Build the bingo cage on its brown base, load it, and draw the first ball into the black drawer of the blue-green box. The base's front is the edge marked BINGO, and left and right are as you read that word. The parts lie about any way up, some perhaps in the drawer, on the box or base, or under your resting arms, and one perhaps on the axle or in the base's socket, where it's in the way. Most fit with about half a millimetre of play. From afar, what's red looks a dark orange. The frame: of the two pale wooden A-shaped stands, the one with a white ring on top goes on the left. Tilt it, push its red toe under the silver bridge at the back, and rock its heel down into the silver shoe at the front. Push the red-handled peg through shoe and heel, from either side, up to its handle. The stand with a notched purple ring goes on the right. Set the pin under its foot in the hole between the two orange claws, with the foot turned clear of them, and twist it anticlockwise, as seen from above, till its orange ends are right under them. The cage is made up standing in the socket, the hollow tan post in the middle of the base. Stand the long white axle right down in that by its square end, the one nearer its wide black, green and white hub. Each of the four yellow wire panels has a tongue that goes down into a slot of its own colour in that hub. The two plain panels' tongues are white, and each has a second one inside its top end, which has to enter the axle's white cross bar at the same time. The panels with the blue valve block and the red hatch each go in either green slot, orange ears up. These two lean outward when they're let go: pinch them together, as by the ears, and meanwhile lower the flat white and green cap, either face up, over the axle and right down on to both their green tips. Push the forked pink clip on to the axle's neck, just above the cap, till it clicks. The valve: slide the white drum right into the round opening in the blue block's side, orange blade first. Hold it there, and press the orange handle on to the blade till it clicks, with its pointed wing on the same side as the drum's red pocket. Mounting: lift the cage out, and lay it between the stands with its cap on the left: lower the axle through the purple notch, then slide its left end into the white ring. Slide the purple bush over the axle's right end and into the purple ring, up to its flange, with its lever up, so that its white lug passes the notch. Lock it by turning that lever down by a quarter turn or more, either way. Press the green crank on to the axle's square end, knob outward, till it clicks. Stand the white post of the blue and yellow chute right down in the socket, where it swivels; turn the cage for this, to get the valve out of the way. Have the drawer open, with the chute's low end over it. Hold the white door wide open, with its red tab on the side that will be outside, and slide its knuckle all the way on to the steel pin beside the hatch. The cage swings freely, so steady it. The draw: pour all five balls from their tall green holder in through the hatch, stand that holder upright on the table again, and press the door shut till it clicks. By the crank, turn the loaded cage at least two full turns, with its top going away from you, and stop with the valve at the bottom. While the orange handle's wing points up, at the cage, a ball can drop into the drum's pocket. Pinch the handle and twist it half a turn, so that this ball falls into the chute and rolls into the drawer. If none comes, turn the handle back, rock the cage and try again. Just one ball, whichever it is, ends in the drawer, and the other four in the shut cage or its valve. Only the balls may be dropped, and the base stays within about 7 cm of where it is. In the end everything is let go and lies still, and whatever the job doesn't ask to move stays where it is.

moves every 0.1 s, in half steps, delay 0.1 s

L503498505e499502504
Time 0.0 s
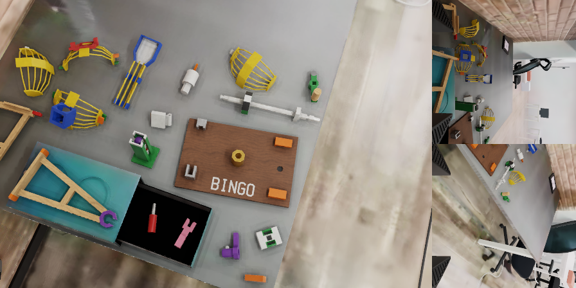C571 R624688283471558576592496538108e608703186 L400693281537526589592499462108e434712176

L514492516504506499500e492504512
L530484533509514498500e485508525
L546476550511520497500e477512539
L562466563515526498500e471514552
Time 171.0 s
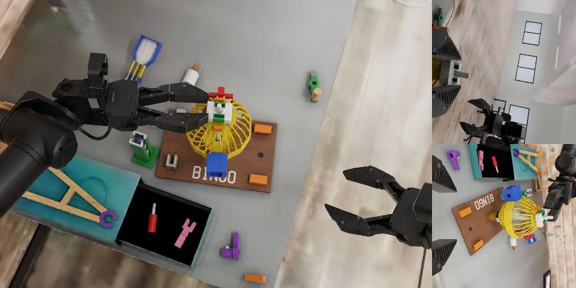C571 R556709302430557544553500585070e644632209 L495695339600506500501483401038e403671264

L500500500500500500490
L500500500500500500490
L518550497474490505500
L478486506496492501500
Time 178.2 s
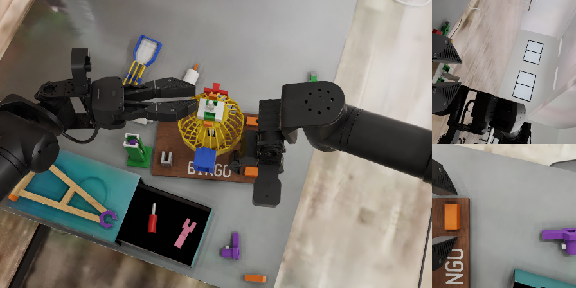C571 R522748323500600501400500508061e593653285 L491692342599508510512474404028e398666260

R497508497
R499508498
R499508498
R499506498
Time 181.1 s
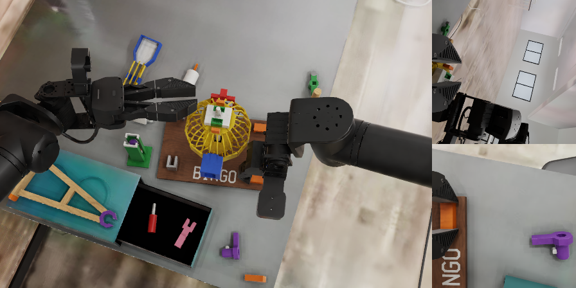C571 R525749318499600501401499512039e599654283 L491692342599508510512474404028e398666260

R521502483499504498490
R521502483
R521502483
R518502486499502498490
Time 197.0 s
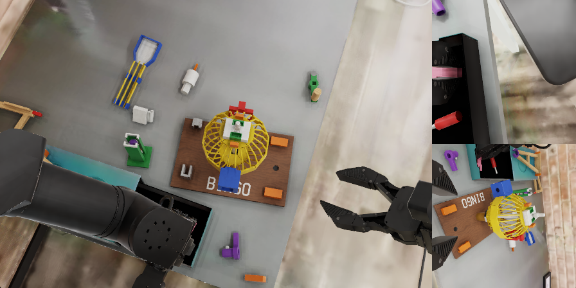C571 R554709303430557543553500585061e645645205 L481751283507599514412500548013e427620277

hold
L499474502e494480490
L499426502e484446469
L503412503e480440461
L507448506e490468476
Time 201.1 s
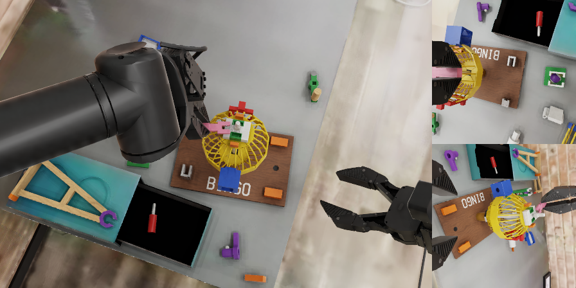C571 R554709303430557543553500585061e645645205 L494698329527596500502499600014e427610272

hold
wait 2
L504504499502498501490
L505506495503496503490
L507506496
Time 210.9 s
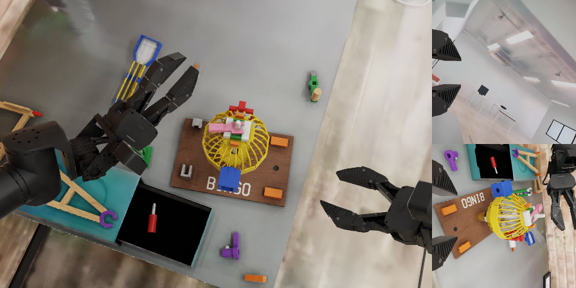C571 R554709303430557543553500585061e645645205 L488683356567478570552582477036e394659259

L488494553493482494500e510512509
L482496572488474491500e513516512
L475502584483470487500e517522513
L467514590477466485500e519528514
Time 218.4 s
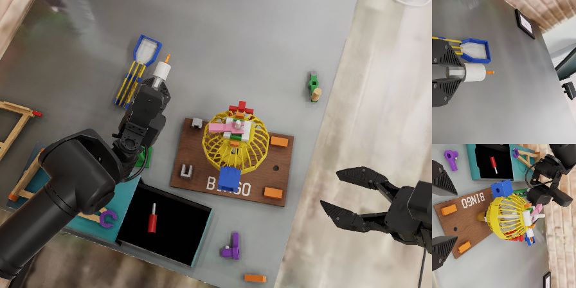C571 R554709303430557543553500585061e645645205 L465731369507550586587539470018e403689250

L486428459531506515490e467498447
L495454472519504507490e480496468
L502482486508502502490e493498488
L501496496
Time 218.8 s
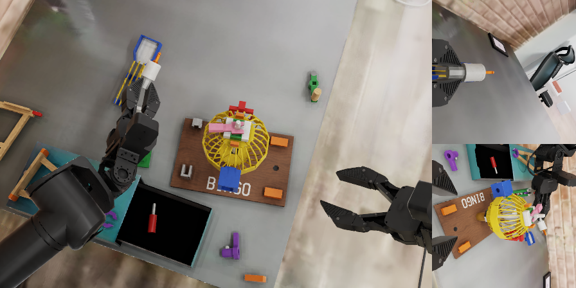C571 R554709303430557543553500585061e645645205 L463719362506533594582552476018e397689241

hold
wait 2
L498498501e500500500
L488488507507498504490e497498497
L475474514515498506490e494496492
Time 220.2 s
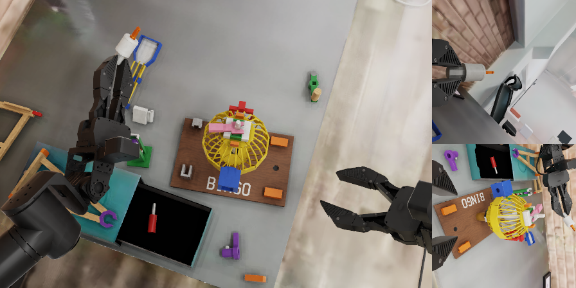C571 R554709303430557543553500585061e645645205 L454694363514488598564577500018e390683233

L539488442528530535490e480474476
L549506428525534538490e481474478
L554532417518538540490e483474479
L551552410512538539490e484474481
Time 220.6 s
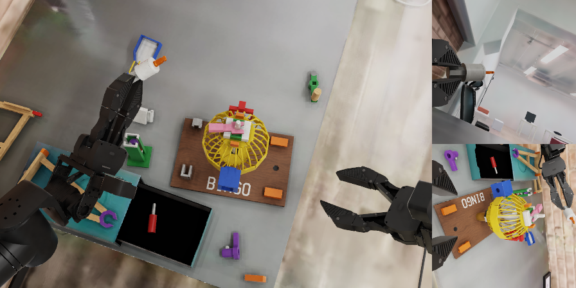C571 R554709303430557543553500585061e645645205 L463692350543476587541591505018e386678228

L546562409508538538490e486474484
L538574407505536536490e487476486
L524578411501534534490e489478487
L514574417498530529490e492480490
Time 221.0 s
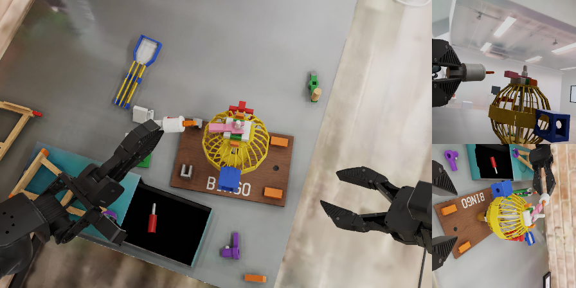C571 R554709303430557543553500585061e645645205 L473705330571486569516599503018e383673225

L506564433498522522490e494484492
L501548451498516516490e495488495
L500530471497510510490e497492497
L499512489e499496498
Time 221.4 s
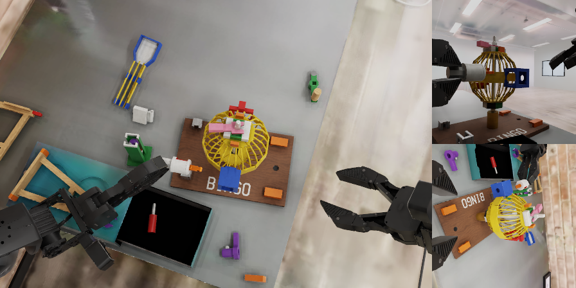C571 R554709303430557543553500585061e645645205 L475716317582498557501600501017e382670224

hold
hold
hold
hold
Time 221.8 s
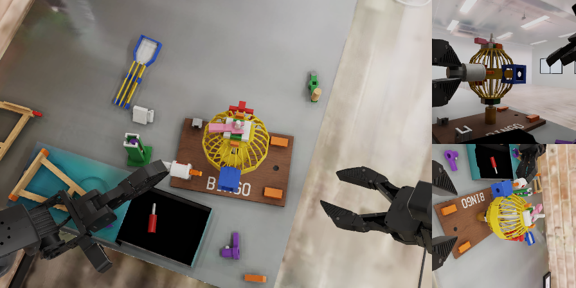C571 R554709303430557543553500585061e645645205 L475717316583499556501600500017e382670223

L518502497499498502490e501504498
L559506487499496504490e505518495
L590500475499496502490e508530492
L576492473498498499490e508526492
L535492485e504512495
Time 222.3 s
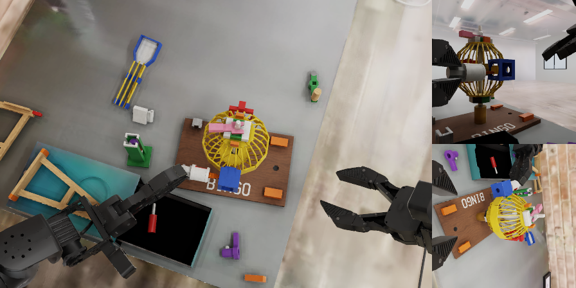C571 R554709303430557543553500585061e645645205 L484719314581502559497600500017e383673223

L507494498
hold
hold
hold
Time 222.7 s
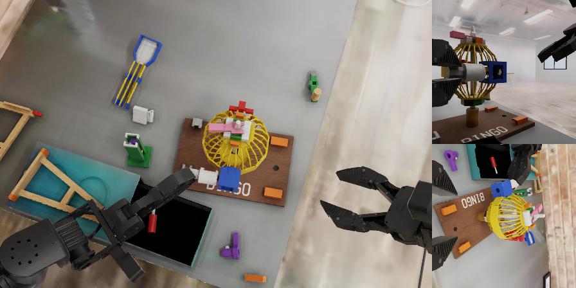C571 R554709303430557543553500585061e645645205 L489718312581502559498600499017e383674222

L504500501498502499490
L508500500498504499490
L506498502498504499490
L506498502
L506498502
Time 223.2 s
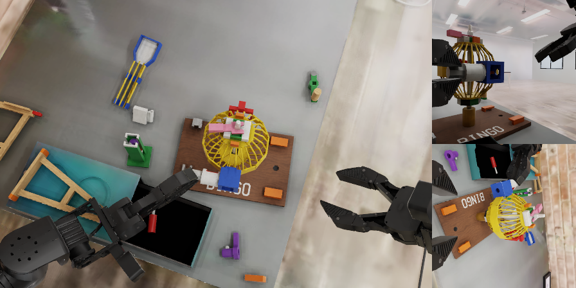C571 R554709303430557543553500585061e645645205 L490718312582503557498600498017e383675222

L508498500
L508498500
L506500500
hold
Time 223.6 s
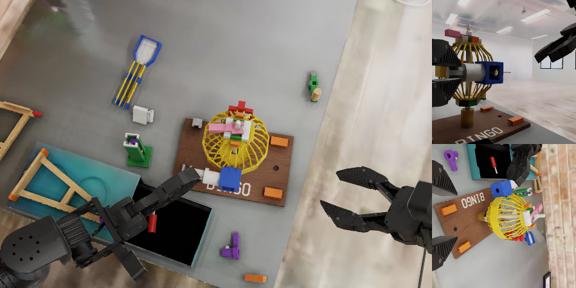C571 R554709303430557543553500585061e645645205 L491718312582503557498600498017e384676223

hold
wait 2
L502500499500498500490
L505500497498496499490
L506502493
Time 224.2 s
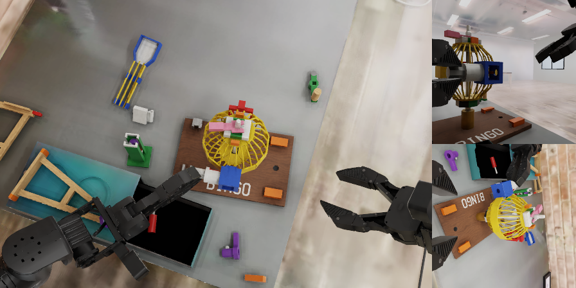C571 R554709303430557543553500585061e645645205 L491717312581503558498600498017e384676223

L506502493
L507502498
L507500498
L507500498
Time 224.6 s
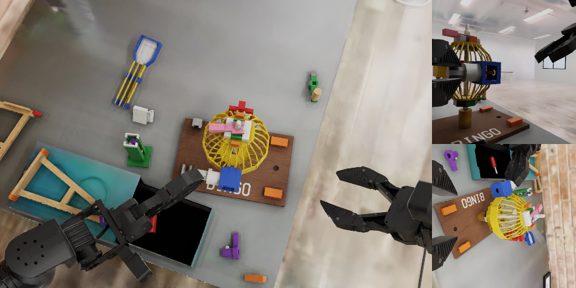C571 R554709303430557543553500585061e645645205 L493718312581503558498600497017e384677222

L507500498
L509500496
L509500498
L507500498
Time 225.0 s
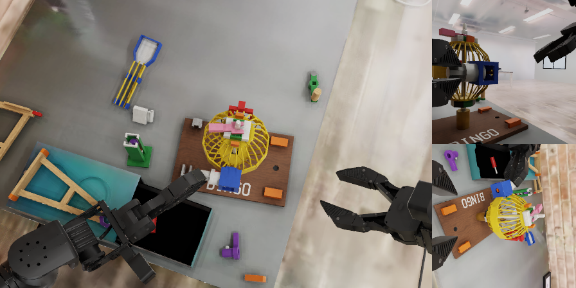C571 R554709303430557543553500585061e645645205 L494718311581503558498600497017e384677222

L504500499
hold
hold
hold
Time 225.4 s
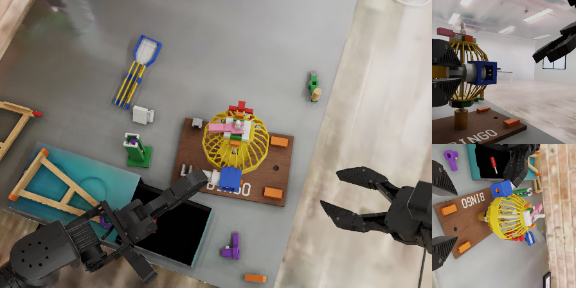C571 R554709303430557543553500585061e645645205 L495718311581503558498600497017e385678222

hold
L503500497500498500490
L505500497500496500490
L508502494
L505502495498498499490
L507500498
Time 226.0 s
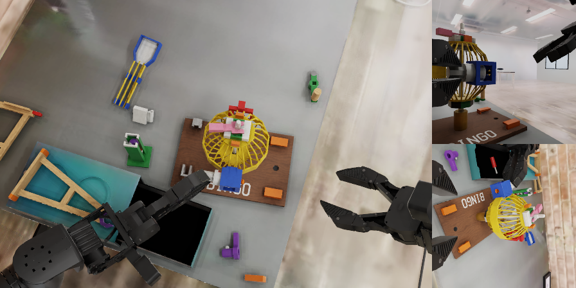C571 R554709303430557543553500585061e645645205 L496717311580503560498600497017e385678222

L507500498
L507500498
L507500498
L507500498
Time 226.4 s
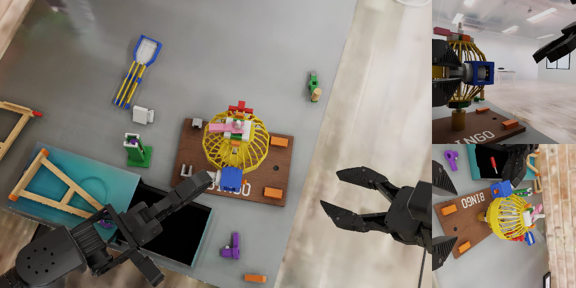C571 R554709303430557543553500585061e645645205 L497718311580504560498600496017e385679222

L507500498
L507500498
L509500498
L509500496
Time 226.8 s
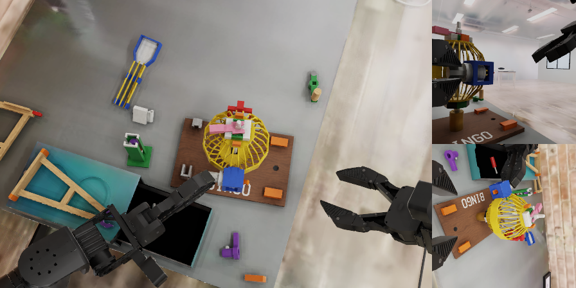C571 R554709303430557543553500585061e645645205 L498718311579504561498600497017e386680222

L509500496
L505502495
L505502497
L503500497
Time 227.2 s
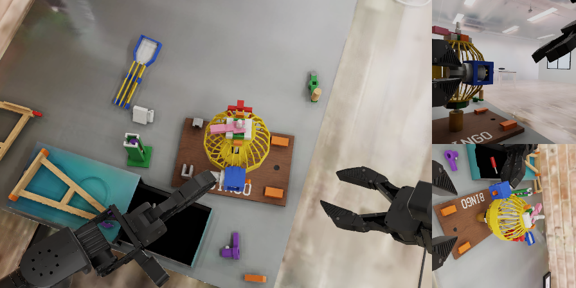C571 R554709303430557543553500585061e645645205 L499717311579503561498600497017e386681222

L503500497
L503502497
L503502497
L503502497
L503502497
L503500497
L503500497
L503502497
L503502497
L503502497
L505500495499494502490
L508500494498486501490
L508500494498490499490
L510500494
L509500496
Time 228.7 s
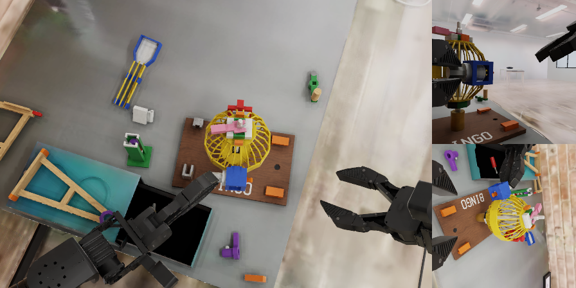C571 R554709303430557543553500585061e645645205 L500717310575504566498600496017e386682220

L511500497
L509500496
L504498499
hold
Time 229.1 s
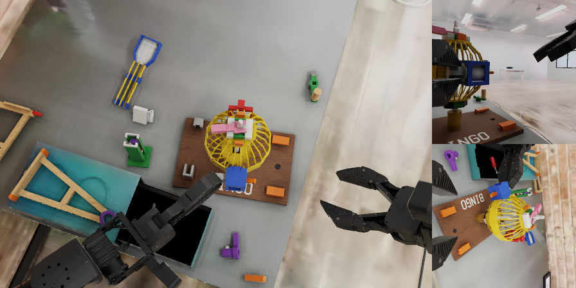C571 R554709303430557543553500585061e645645205 L501718310575504566498600496017e387683220

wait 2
R498504501e500500506
R494518507502496501500e502500517
R488540507506492500500e503502534
R480564497506488502500e502506546
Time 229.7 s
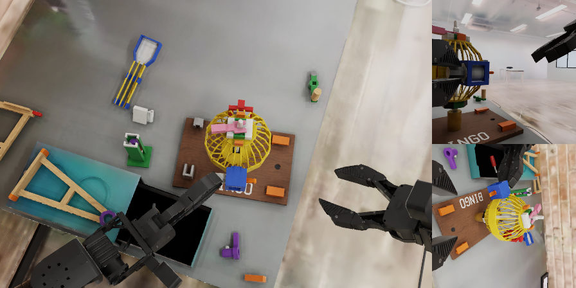C571 R553710304429556544551498586061e645645208 L501718310575504566498600496017e387683220

R468582479503484503500e502512554
R460598456503478505500e498522560
R449604428500472508500e496532561
R443604397497470510500e491540556
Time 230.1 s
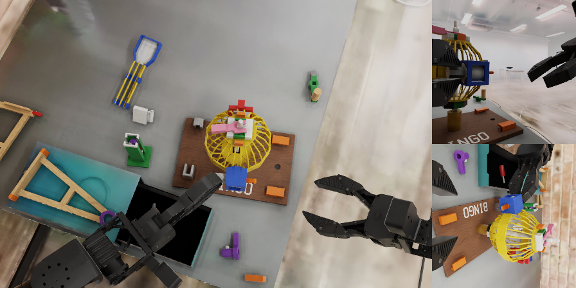C571 R546725300422551536539493592061e645648218 L501718310575504566498600496017e387683220

R441592376497468512500e489546547
R444578362494468515500e488546538
R453558367494472515500e488544530
R465540387492478512500e489536518
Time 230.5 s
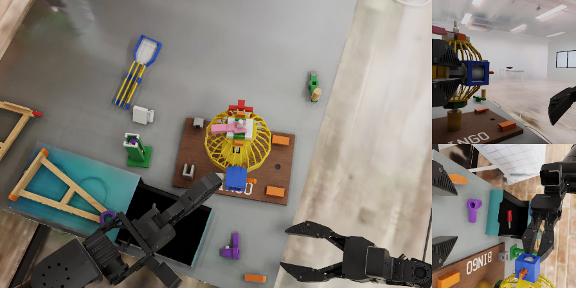C571 R534741276411543517517496598061e643656227 L502718310575504566498600496017e387683220

R479524426493488509500e493524509
R492512469497496503500e497510503
R498504491
hold
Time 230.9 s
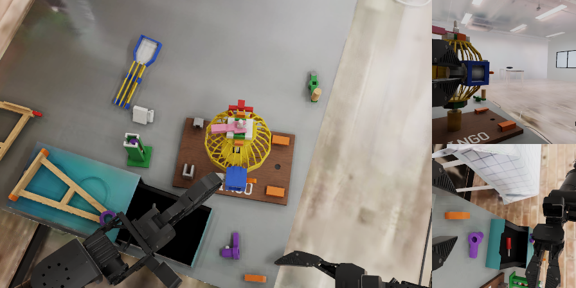C571 R530745263408539509510500600061e642661229 L502718310575504566498600496017e387683220

hold
hold
R494502500500498500473
R487504503500498500473
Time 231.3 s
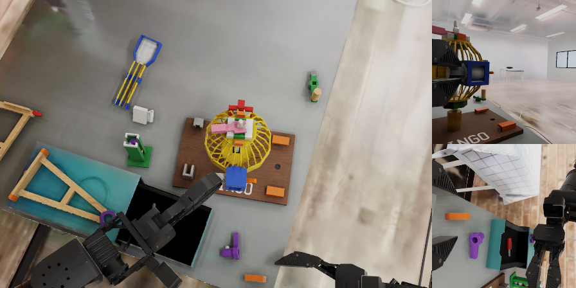C571 R530745263408539509510500600058e642661229 L502718310575504566498600496017e387683220

R489502503500498500480
R491502504500500500493
R491504504
R489504503
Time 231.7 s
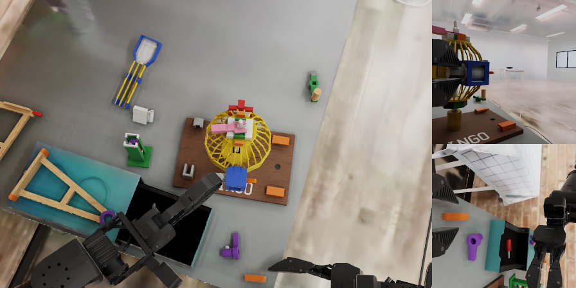C571 R528745263408539508509500600035e641662231 L502718310575504566498600496017e387683220

R489504501
R491504502
R491504502
R496504501
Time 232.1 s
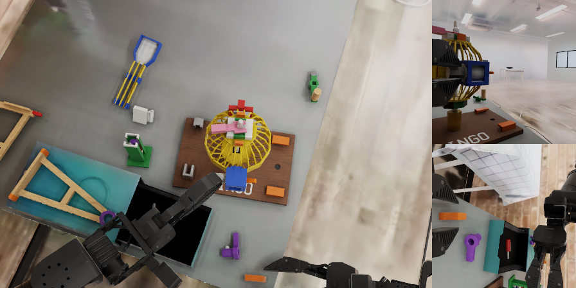C571 R526746264408539508509499600035e641663232 L502718310575504566498600496017e387683220

R496504501
R496504501
R494504500
R496504501
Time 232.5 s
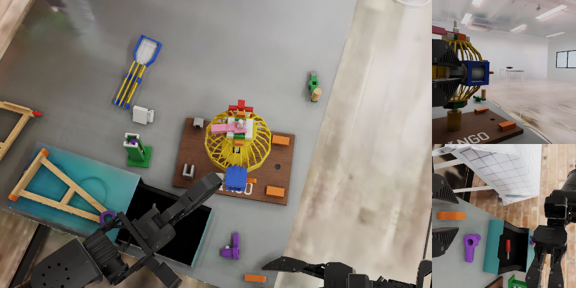C571 R525746264408539508509499600035e640664233 L502718310575504566498600496017e387683220

R496504501
R496504501
R494504500
R496504501
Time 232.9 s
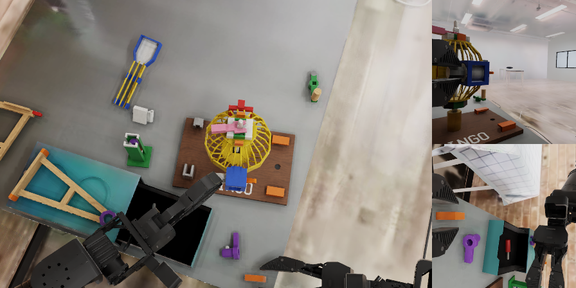C571 R524747264408539508509499600035e640665233 L502718310575504566498600496017e387683220

R496502499
R496504501
R494504500
R494502500
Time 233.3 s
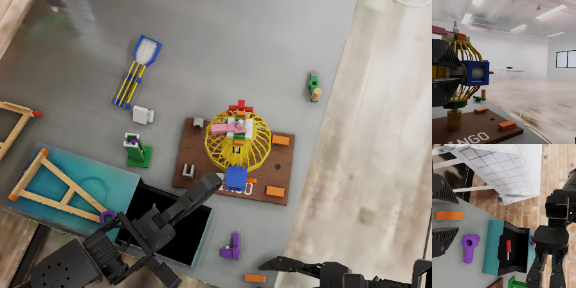C571 R523747264408539508509499600035e640665234 L502718310575504566498600496017e387683220

R496504501
hold
hold
hold
